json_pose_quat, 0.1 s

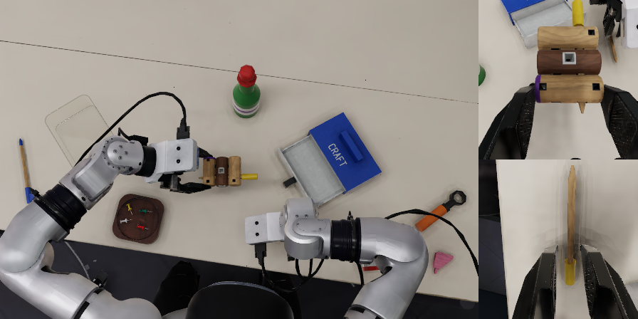R 194 -82 19, -12 -3 -99, 98 18 -12, 18. L 276 92 135, 11 -78 -62, -99 -14 -1, 50. Camera 88 7 970, 25 3 -97, 14 -99 0
{"right": {"position": [0.194, -0.082, 0.019], "rotation": [0.034, -0.640, -0.766, 0.050], "gripper": 0.018}, "left": {"position": [0.276, 0.092, 0.135], "rotation": [0.284, 0.679, -0.591, 0.331], "gripper": 0.050}}

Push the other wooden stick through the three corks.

{"right": {"position": [0.196, -0.082, 0.022], "rotation": [0.032, -0.643, -0.764, 0.044], "gripper": 0.020}, "left": {"rotation": [0.284, 0.678, -0.592, 0.331], "gripper": 0.009}}
